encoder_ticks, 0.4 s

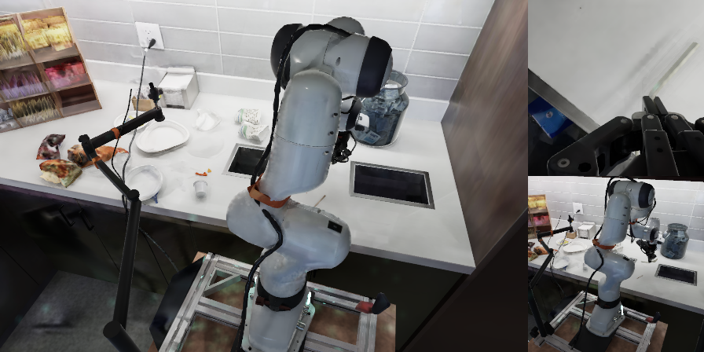R joints -6 20 1 -127 -1 149 37, 553 -55 47, 2 -1 -100, 67 74 1, 4. Camera -397 -75 877, 68 21 -71, 29 -96 0
1975,2279,2057,599,2041,3747,2467,4

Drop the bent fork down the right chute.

1900,2245,2048,611,2055,3685,2305,0
